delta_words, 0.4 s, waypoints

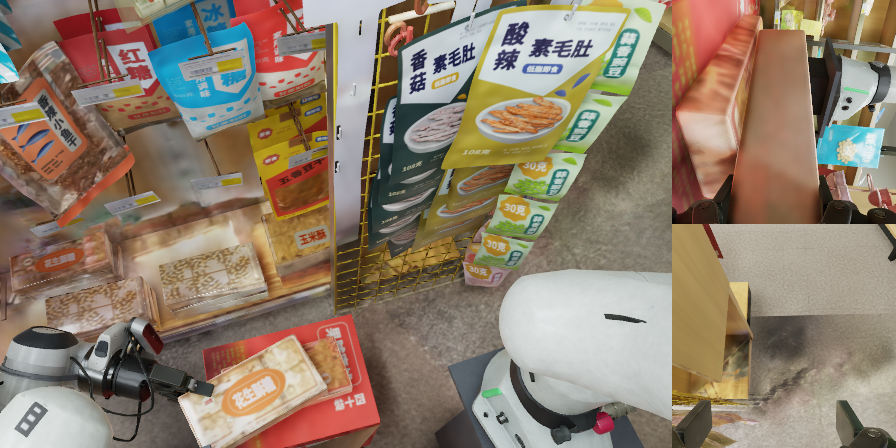R 521 515 607, -14 88 45, 96 1 29, 88. L -220 1029 189, 98 -3 -22, 0 -99 10, 57. Camera 1367, 0 89 46, 100 0 0

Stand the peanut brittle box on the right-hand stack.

L left 6 up 22 away 3 tipaway 2 close 39
